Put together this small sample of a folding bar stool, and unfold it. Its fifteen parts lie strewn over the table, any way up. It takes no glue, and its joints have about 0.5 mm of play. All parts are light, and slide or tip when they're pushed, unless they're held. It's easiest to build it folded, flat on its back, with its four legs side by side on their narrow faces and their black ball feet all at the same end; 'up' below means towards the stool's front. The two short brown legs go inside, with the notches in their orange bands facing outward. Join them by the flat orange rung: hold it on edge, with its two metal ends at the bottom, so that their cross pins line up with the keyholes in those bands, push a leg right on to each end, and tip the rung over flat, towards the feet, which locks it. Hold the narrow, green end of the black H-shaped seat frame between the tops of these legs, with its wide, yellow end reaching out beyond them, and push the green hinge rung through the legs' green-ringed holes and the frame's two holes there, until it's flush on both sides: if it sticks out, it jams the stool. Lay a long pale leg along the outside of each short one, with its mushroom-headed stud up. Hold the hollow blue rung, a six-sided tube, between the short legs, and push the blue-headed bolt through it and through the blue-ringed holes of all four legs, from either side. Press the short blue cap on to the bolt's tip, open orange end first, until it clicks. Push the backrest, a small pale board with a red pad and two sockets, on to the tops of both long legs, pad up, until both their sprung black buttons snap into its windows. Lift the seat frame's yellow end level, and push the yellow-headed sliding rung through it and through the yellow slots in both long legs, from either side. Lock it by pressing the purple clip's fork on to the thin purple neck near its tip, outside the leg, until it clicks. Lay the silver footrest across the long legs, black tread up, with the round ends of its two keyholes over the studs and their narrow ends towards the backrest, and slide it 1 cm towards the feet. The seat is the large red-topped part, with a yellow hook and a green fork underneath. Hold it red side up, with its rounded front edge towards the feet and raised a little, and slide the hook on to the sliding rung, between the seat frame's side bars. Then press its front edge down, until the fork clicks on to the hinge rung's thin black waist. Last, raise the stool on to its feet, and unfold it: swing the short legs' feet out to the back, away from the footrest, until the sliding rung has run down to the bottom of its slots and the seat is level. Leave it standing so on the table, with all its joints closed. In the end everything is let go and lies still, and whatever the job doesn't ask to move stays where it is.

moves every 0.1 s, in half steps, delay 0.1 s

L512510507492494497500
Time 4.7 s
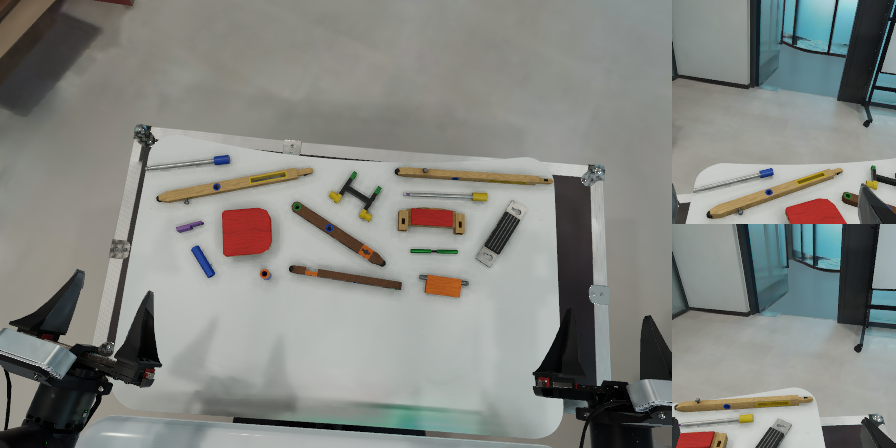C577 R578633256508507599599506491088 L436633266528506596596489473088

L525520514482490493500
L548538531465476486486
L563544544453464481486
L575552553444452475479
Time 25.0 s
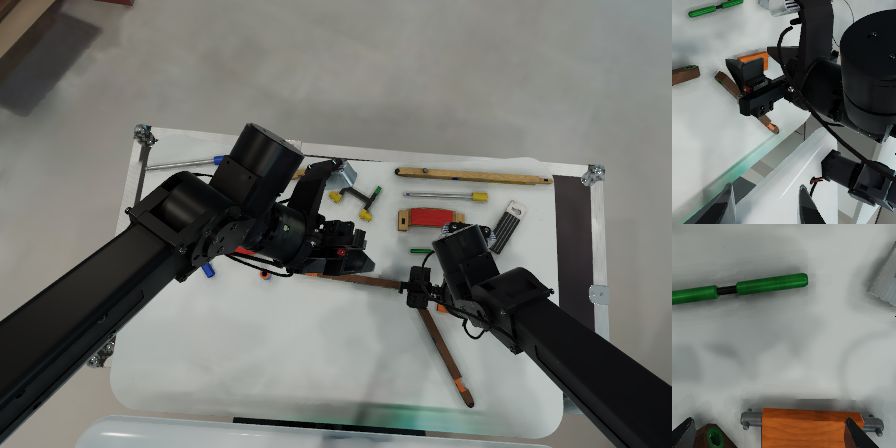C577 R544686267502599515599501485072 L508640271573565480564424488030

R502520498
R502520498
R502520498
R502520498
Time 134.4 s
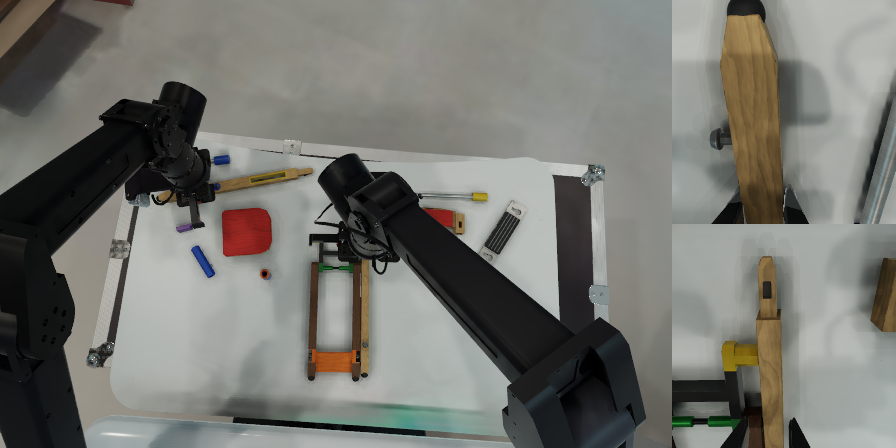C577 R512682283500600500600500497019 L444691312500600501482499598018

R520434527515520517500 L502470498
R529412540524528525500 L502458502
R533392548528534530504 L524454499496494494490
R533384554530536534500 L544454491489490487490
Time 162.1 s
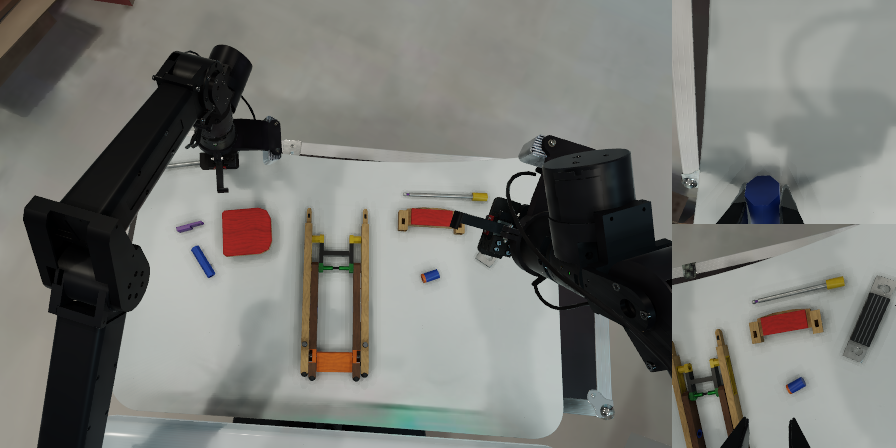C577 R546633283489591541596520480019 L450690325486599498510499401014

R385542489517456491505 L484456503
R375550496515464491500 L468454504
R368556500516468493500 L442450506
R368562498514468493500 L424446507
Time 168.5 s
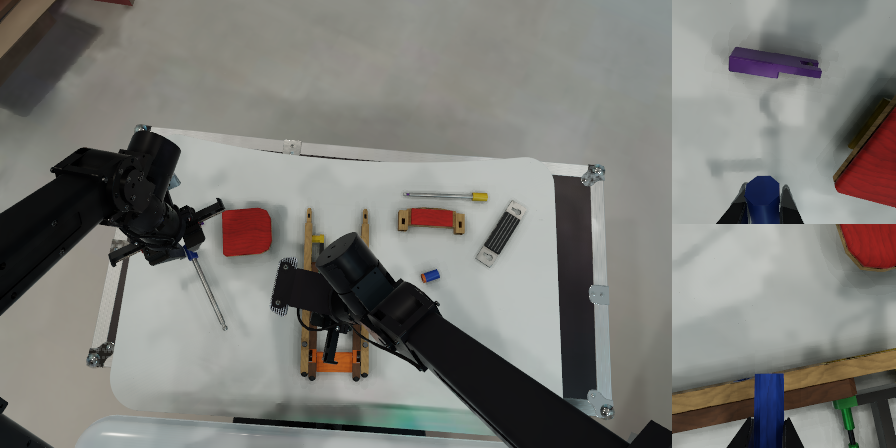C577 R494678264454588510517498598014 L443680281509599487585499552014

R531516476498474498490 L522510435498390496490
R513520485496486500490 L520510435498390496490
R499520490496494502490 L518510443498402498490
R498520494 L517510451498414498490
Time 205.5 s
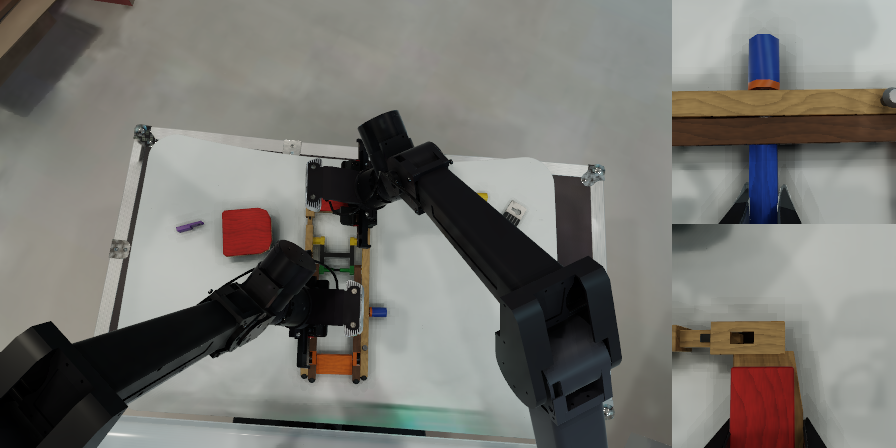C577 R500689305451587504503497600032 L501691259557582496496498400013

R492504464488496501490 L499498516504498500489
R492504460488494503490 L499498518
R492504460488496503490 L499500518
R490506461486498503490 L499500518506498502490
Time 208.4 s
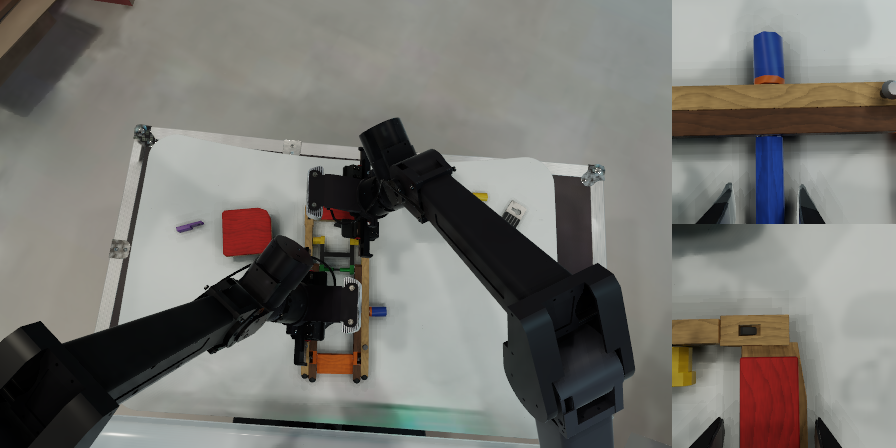C577 R501687301451587502504499600043 L499689260557582495496497400030

R516478501 L468470504
R508492500 L460476508498498502500
R504500498 L433480526498492504500
L410478540500490504500
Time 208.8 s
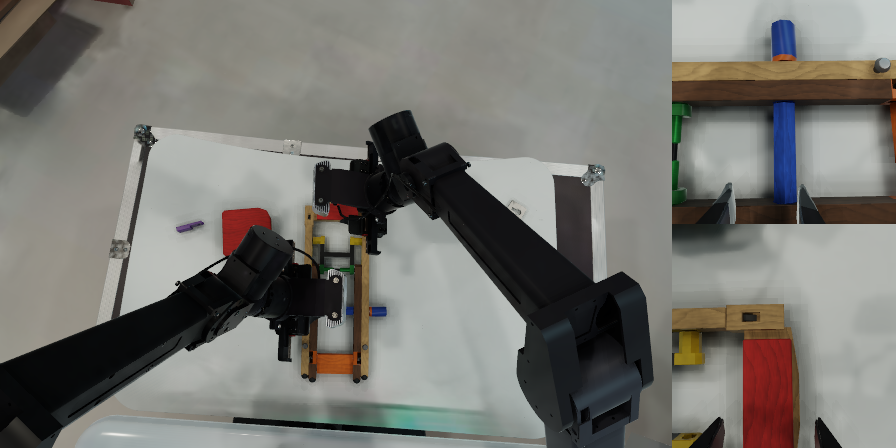C577 R503683301451587503504499600043 L493684263557582496498497400030

L387482555500486506500
R502496502 L379486556500486506500
R502498502 L375492558500486506495
L377494558500488504495
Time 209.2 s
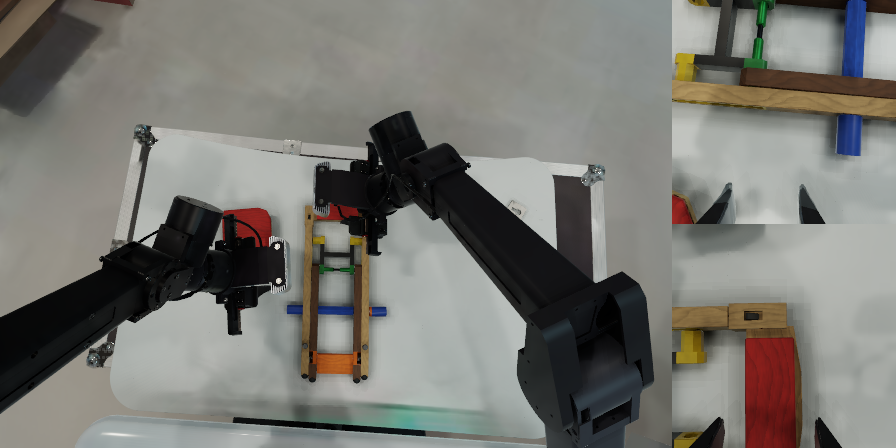C577 R503683301451587503504499600043 L471681274554584503510498401029

L379496560500488504495
L379502556500488504500
L387510551500488504500
L393514549498488504500
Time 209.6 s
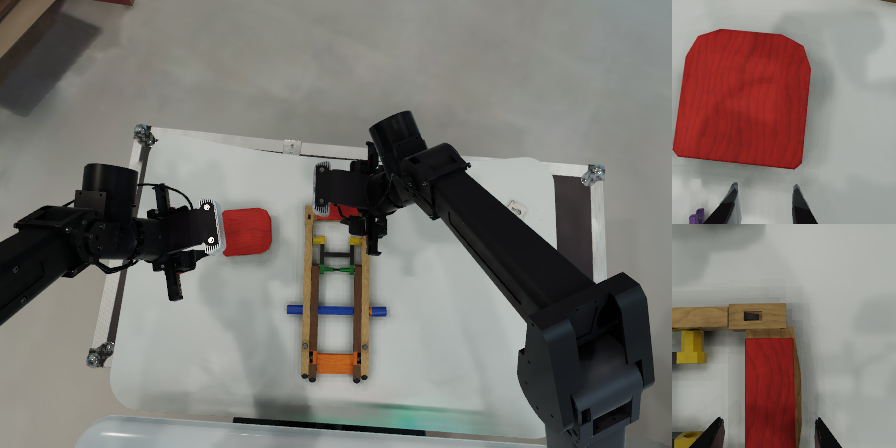C577 R503683301451587503504499600043 L448680287550586511521500402024

L422514535498492502500
L447512523498496500500
L480508505
L496504498
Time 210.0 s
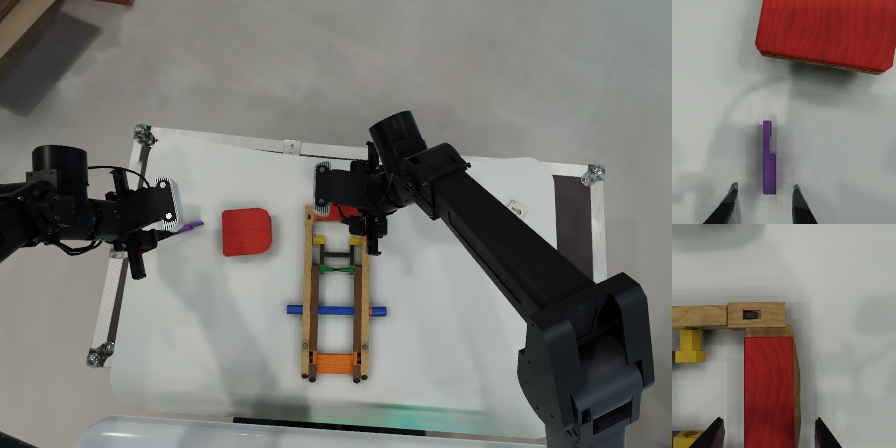C577 R503683301452587503504499600043 L433683294548587514527500404024

L504500496
L504500496
L504500496
L504500496
L504500498
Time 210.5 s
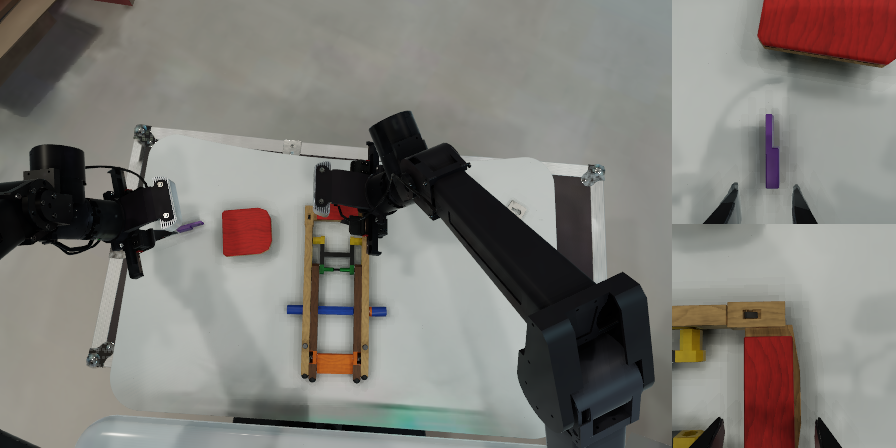C577 R503683301452587503504499600043 L433683294548587513527500404024

hold
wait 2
L504508500
L506516500
L508522503
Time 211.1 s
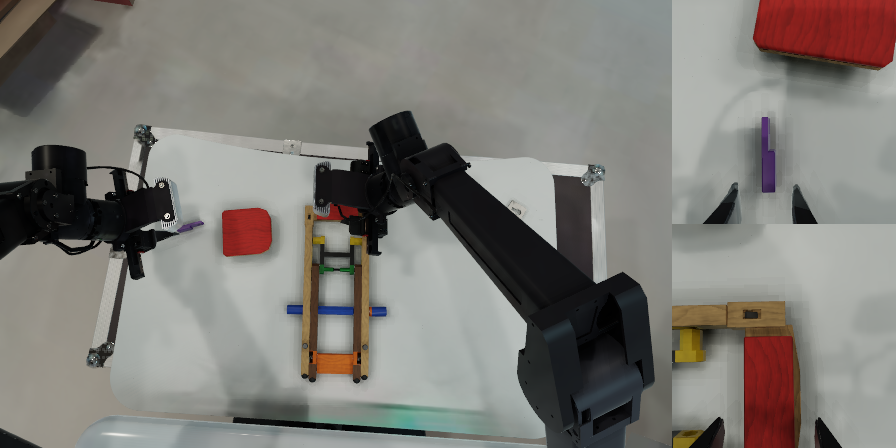C577 R503683301452587503504499600043 L434684294549587512526499403024

L508522503
L506520504
L504518502
L504516502
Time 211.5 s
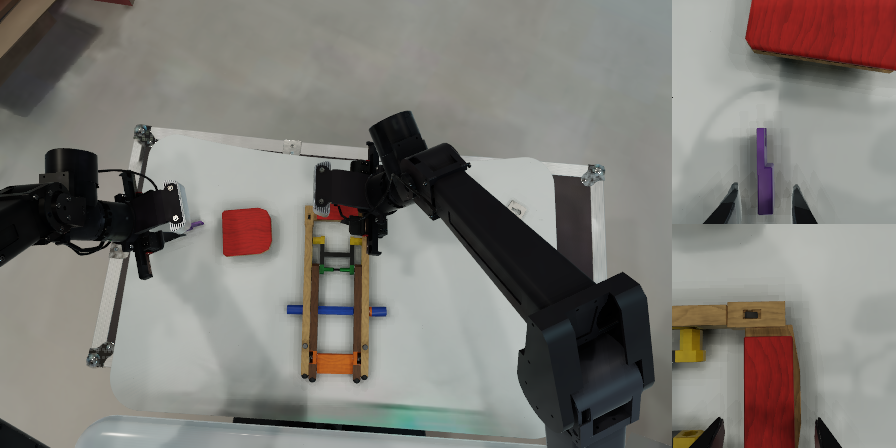C577 R503683301452587503504499600043 L435688294549586512525499403024

L504516502
L504516504
L502514502
L502508500
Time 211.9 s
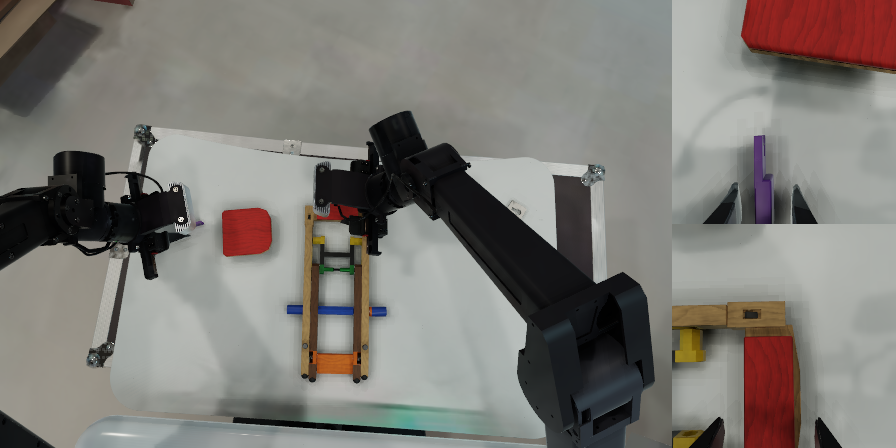C577 R503683301452587503504499600043 L436690294549586512525499403024

L500504500
hold
hold
L498502500500498502476
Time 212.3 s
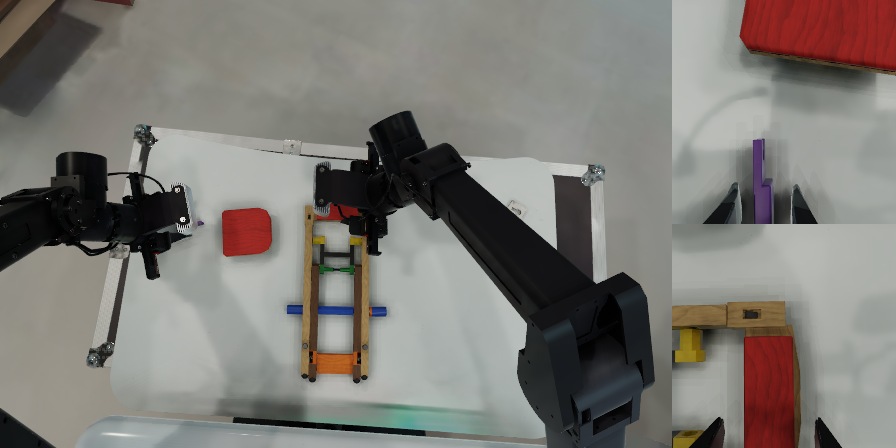C577 R503683301452587503504499600043 L436691294549586512525500403024

L498502500500498502476
L498502500500500502489
L498502500500500502494
L498502500500500502494
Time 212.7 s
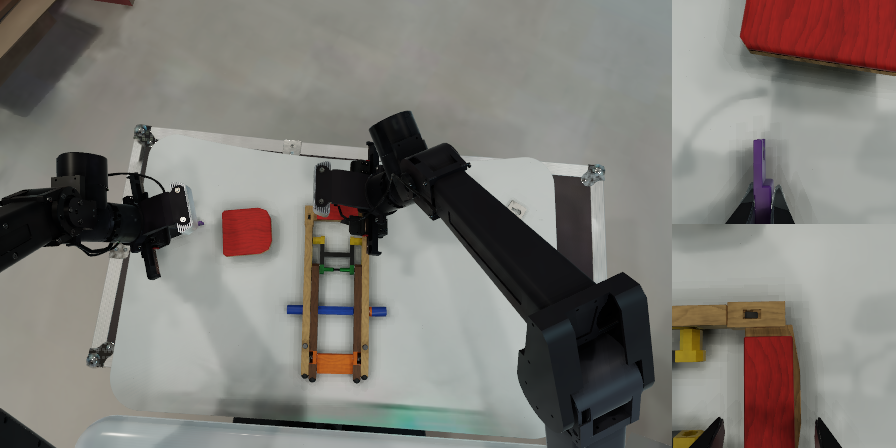C577 R503683301452587503504499600043 L437691294549586513526500403007

L498502500500500502494
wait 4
R498492494508490503500 L498492500
R495486488515482509500 L498480500
R485470479529464520500 L498468498
R476458469540448532500 L504458500502502496494
R470448462551436539492 L527458490503516490494
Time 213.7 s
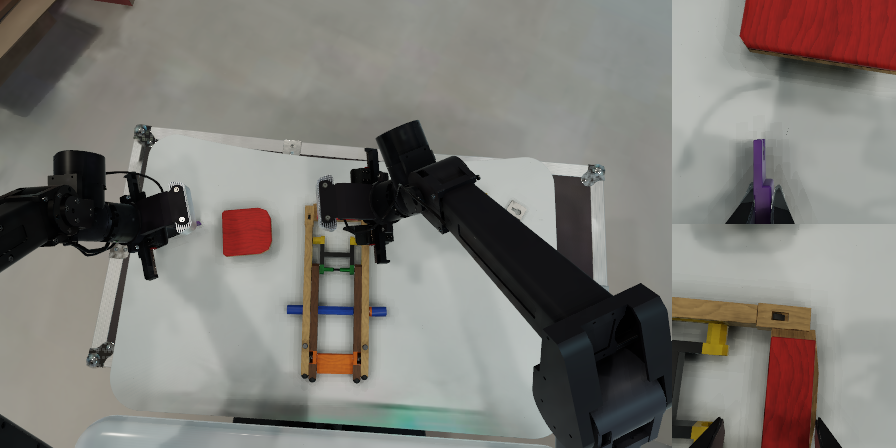C577 R503681297446584505490488599043 L436688294547588512526500403007

R467442460555430543492 L551458479505530484494
R469440458557428545491 L592446460506556472494
R471440456557426545495 L615434449510574461494
R471442452557426545495 L630426438511584455494
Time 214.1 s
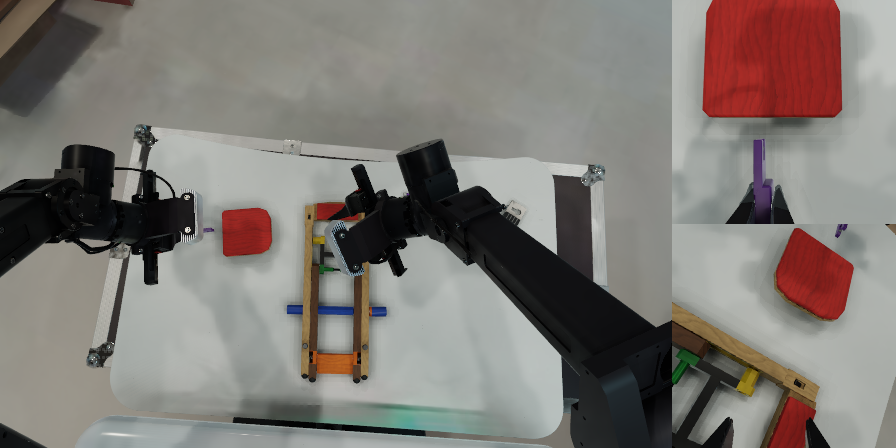C577 R499671289425566501459453578033 L446681290556583503503501400007

R473442448557426545500 L630424432511586455494
R473446446555428543500 L626426432509584457494
R474450443553430541500 L618430433507580457494
R465464448542444533500 L589444446504560466494
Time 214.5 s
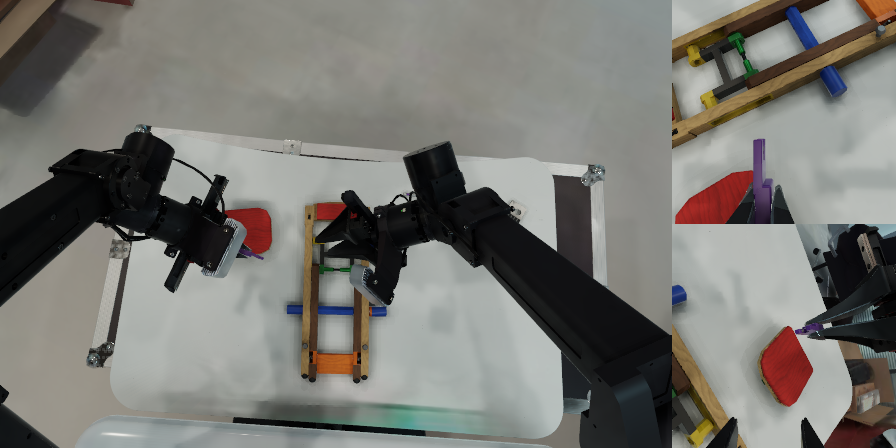C577 R494660281413548485450420534030 L469670279567570474453513413007

R457484449530456526500 L562456460500542474494
R460500462515474517500 L531472480499520484494
R467508478505486510500 L513480491497508488494
R481508491498496504500 L506486496495500490494
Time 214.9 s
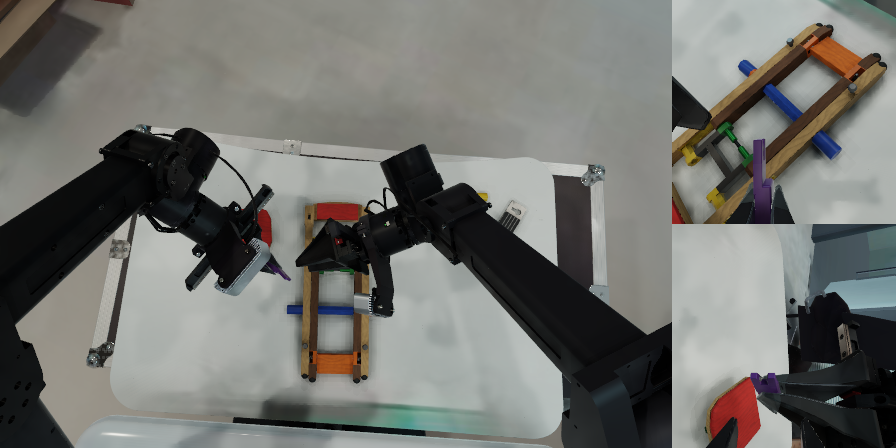C577 R488657274413540472457410507030 L478665274566563459435521427007

R490506495 L506486498496498492494
R496502496 L506486498496498492494
R498502496 L506488498496498492494
R498502496 L504490498498498494494
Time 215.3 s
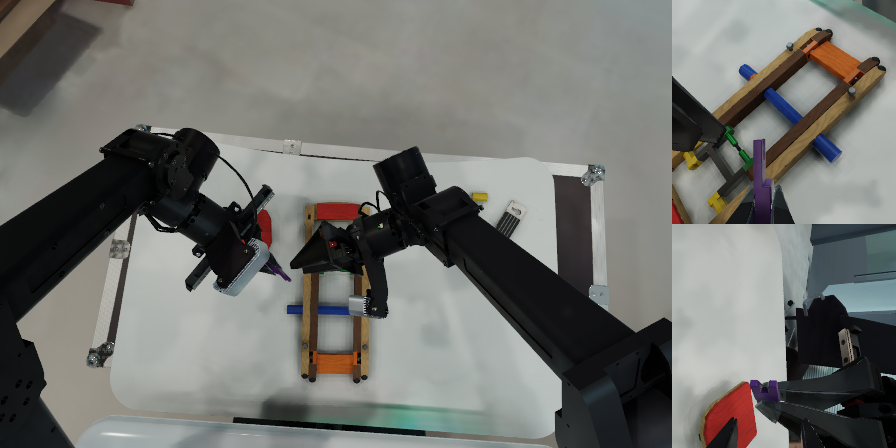C577 R486658273413539471457410506030 L479664273567562458435521427007

R498502496 L502494500
R498502496
R498502496
hold
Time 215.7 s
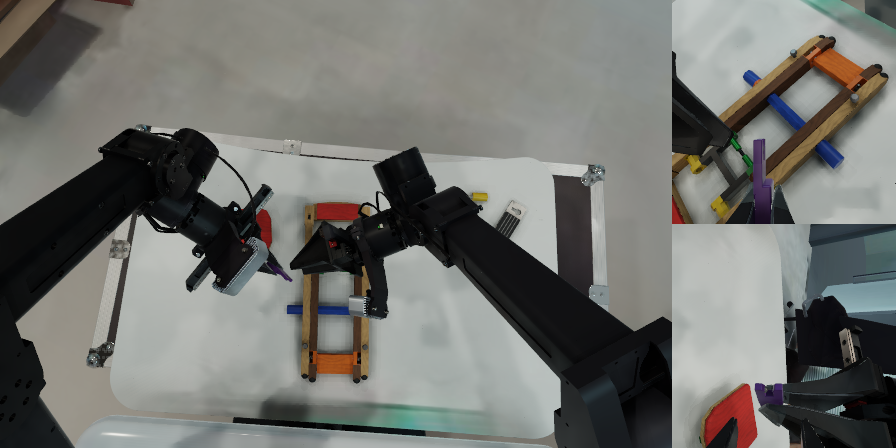C577 R486658273413539471458410507030 L479663273568560458436522426007

hold
hold
hold
R494504498
R486508497
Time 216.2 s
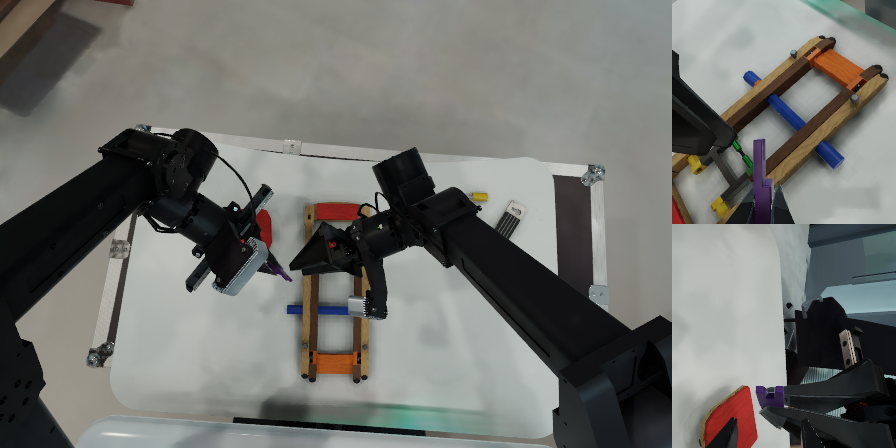C577 R486658273412538470458410508030 L479663273568560458436522426007

R480510493
R480510493
R482508497
R484508499502500500500
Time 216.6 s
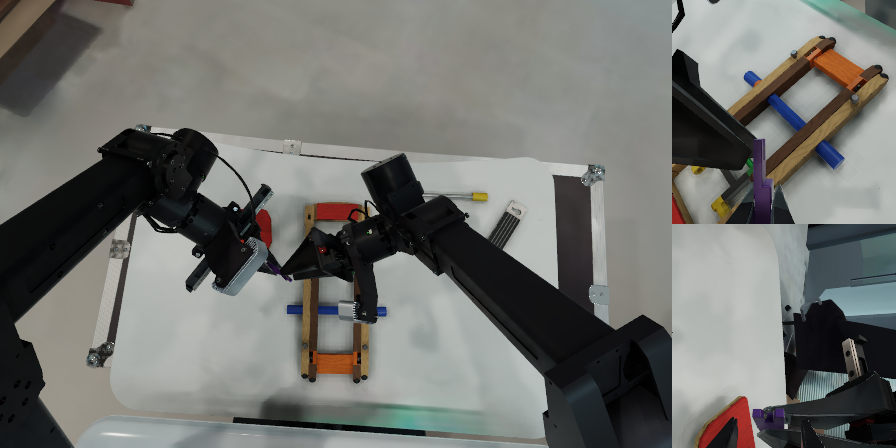C577 R482659271412537469459409508030 L479663273568560458436522426007

R488510501
R490510501
R488508499
R488508499
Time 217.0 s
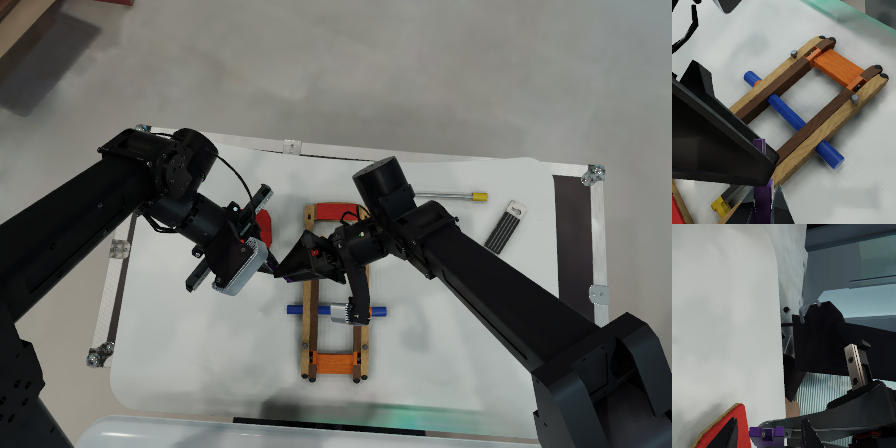C577 R480660270412537469459409508030 L479663273568560458436522426007

R492506502
R498506506
R502504506
R502504506
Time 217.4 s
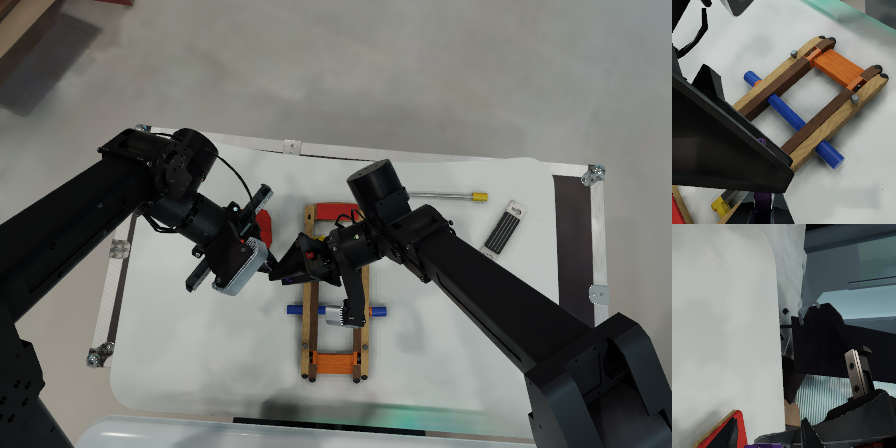C577 R479661269412536468460409508030 L479663273568560458436522426007

R502504506
R500502506
R500502504
hold
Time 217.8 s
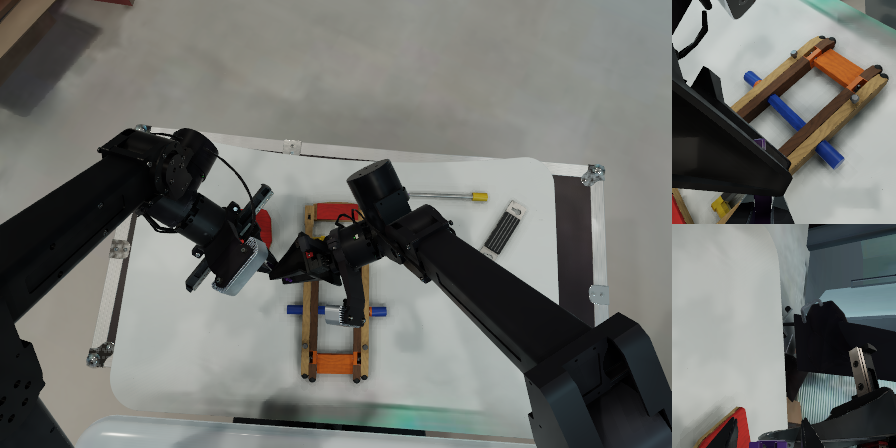C577 R479661270413538469458409507030 L479663273568560458436522426007

R500500502500500500470
R500500500500500500470
R500500500500500500483
R502502500500500500486
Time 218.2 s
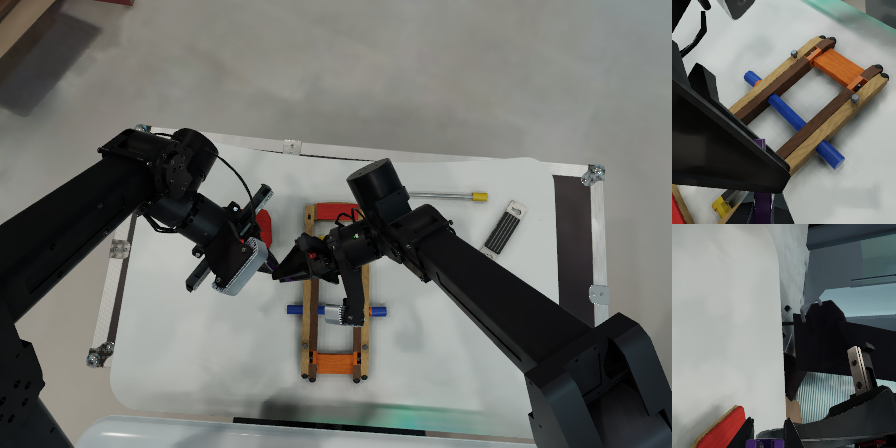C577 R479661270412537470459409507014 L479663273568560459436522426007

R502502500500500500486
R502500500500500500486
L500500500500500500514
L500500500500500500514
L494494502500500500511
L486490507
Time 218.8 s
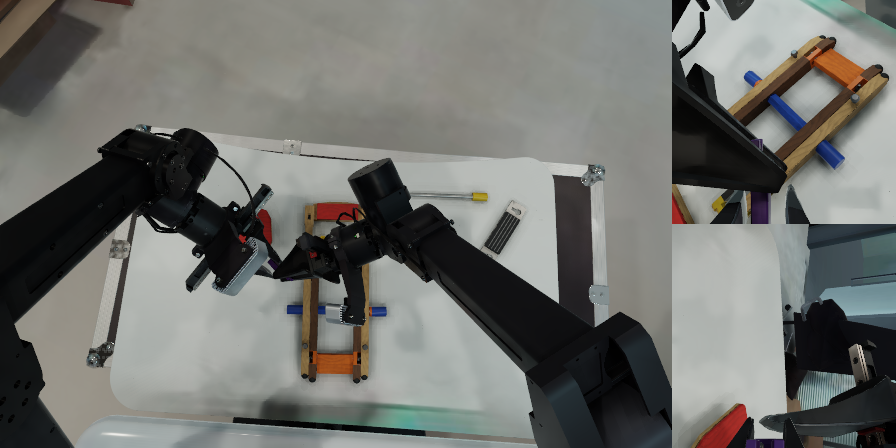C577 R479661270412538470459409507014 L479663273568560458436522426019

L473478516
L465472520
L469476514
L474488506
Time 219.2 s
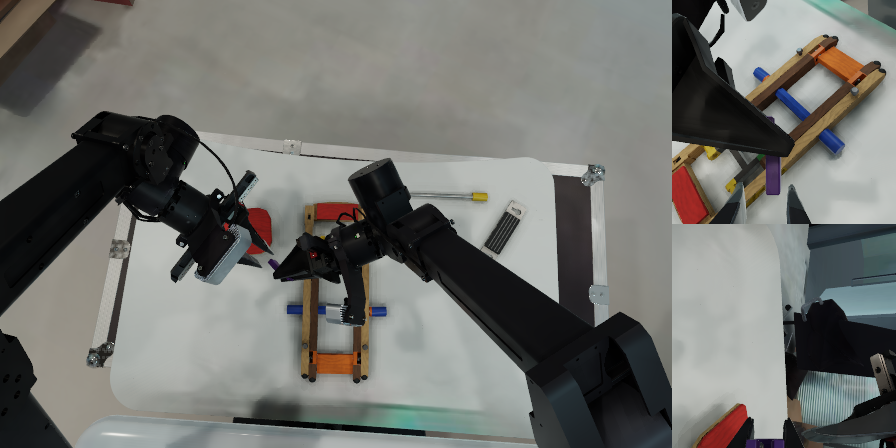C577 R479662270412538470458409507014 L475658277570559460437524426020

L486500499498504504500
L492506498498504504500
L496508498498504506500
L496508498
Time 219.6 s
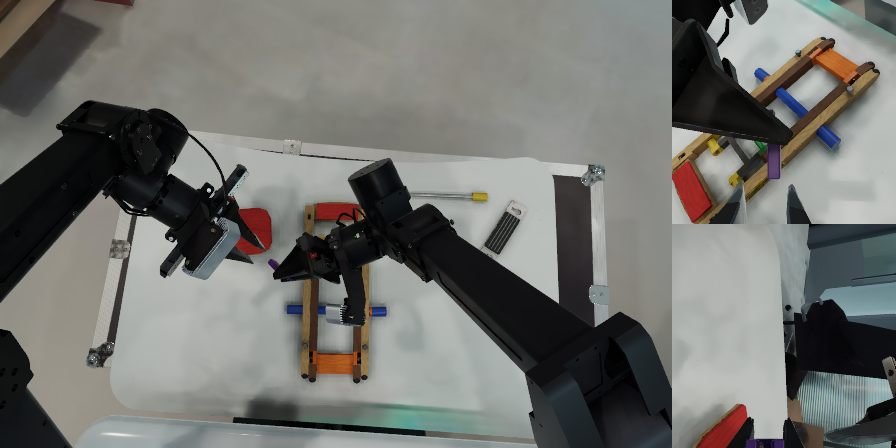C577 R479662270412538470458409507014 L473656278570559459437524426020

L496508496
L496510496
L498508498
L498504498
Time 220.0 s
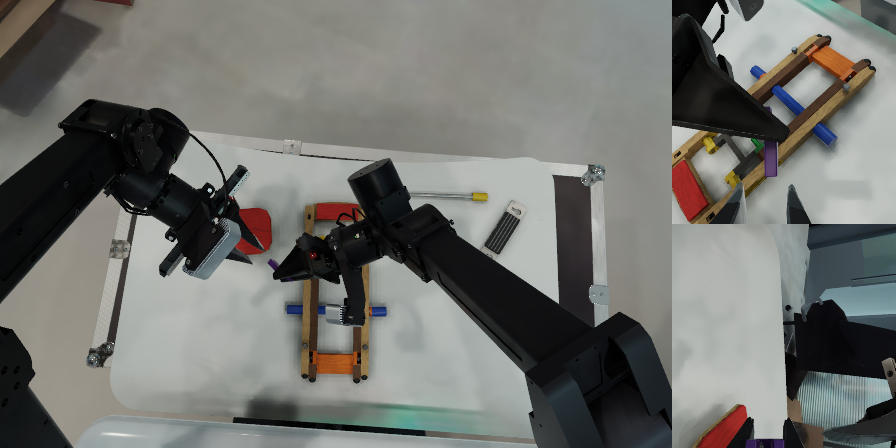C577 R479662270412538470458409507014 L472657277568560458436522427020

hold
hold
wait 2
R504496498512502501490 L502498500492492502500
R510492495526504502490 L504496498482484507500
